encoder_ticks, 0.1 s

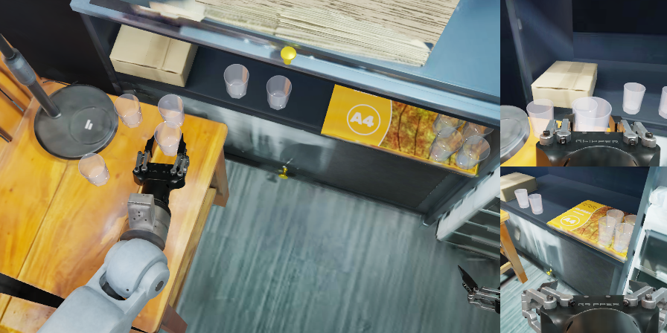R joints -112 77 73 136 17 -32 -38, 295 -339 128, 78 19 -60, 26 -97 2, 104. L joints 47 -40 10 -109 -55 11 -31, 575 199 100, 91 -16 -38, -18 -98 -1, 48. Camera 124 84 1196, 33 -3 -95, -9 -100 0
776,2926,2877,3595,2241,1681,1611,104,2584,1594,2163,805,1424,2176,1695,48

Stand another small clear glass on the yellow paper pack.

776,2926,2877,3595,2241,1681,1611,104,2557,1565,2185,798,1438,2206,1696,30
